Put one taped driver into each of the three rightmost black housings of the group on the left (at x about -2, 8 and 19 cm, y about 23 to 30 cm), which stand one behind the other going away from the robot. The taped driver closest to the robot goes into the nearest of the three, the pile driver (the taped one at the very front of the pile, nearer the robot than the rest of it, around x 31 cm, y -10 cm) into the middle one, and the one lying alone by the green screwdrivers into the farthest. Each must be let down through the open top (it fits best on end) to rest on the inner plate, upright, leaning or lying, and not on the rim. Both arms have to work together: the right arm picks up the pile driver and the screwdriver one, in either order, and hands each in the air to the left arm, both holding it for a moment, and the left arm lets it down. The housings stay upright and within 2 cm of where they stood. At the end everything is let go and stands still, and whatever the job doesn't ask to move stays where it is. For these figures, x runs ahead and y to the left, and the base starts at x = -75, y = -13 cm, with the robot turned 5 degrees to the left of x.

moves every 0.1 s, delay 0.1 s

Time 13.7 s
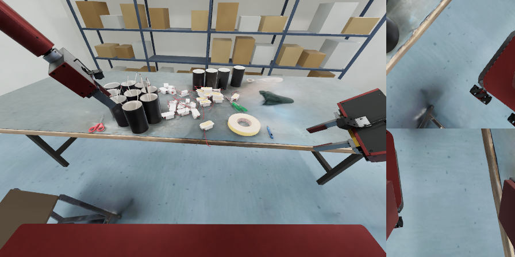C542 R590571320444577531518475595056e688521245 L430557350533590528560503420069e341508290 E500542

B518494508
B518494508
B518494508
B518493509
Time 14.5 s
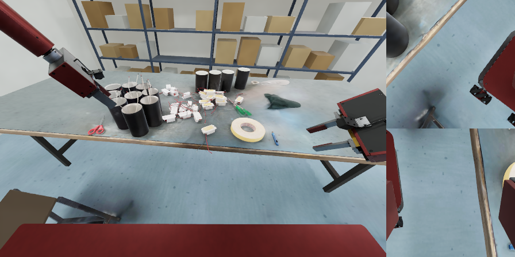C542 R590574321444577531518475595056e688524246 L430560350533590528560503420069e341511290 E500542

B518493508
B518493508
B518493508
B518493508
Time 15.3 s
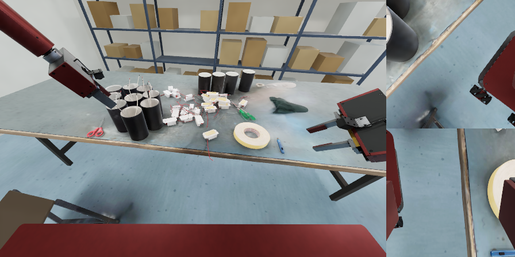C542 R590571319444577531518475595056e687520243 L430556349533590528560503420069e340508290 E500542

B519494508
B519493508
B518493508
B518493508
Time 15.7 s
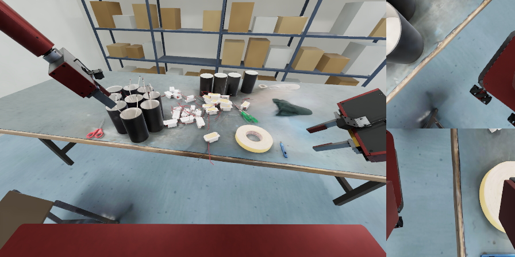C541 R592575321444577532519475595056e689524244 L432560352534590528559503420069e342511293 E500542

B518493508
B518493508
B518493508
B518493509
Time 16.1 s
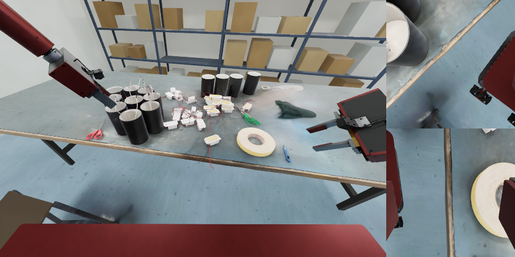C541 R589572321444577532519475595056e687521244 L430557352534590528559503420069e340508293 E500542

B518493509
B518493508
B518493508
B518493508
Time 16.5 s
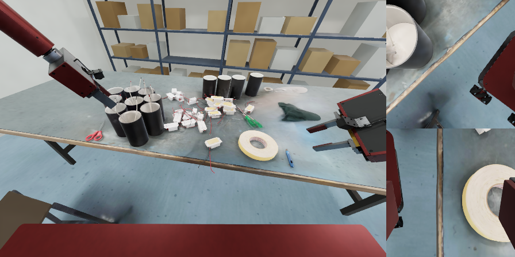C542 R590573318444577532519475595056e688523241 L431558349533590528559503420069e341510290 E500542

B519493508
B519493508
B519493508
B518493508
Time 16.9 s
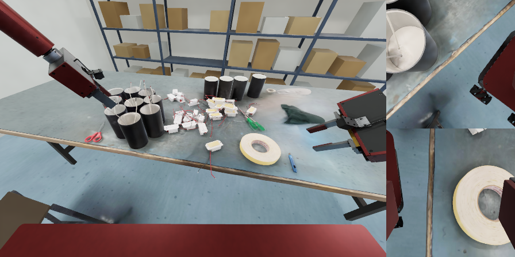C542 R591573319444577531518475595056e689522243 L431558349533590528560503420069e342510289 E500542

B518494509
B518494508
B518494508
B518493509
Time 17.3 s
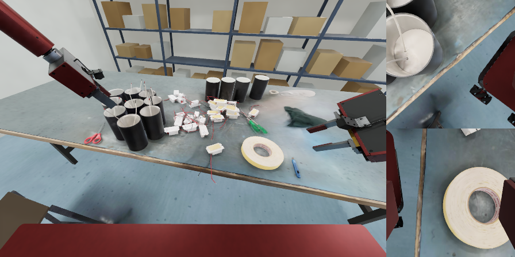C542 R588573316444577532519475595056e686522240 L429558347533590528560503420069e339510288 E500542

B518493508
B518493508
B518493508
B518493508
